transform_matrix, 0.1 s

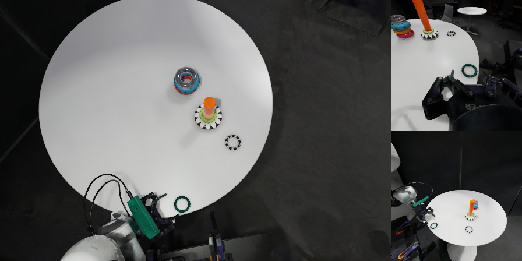R 353 5 43, 30 -75 -59, -93 -36 -1, 79. Camera 323 -88 1294, 21 -4 -98, -20 -98 -1
matrix: 0.205 -0.932 0.299 0.353 -0.552 -0.362 -0.751 0.005 0.808 -0.011 -0.589 0.043; gripper: 0.079

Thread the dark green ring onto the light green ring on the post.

matrix: 0.193 -0.941 0.277 0.343 -0.542 -0.337 -0.769 -0.002 0.818 -0.001 -0.576 0.057
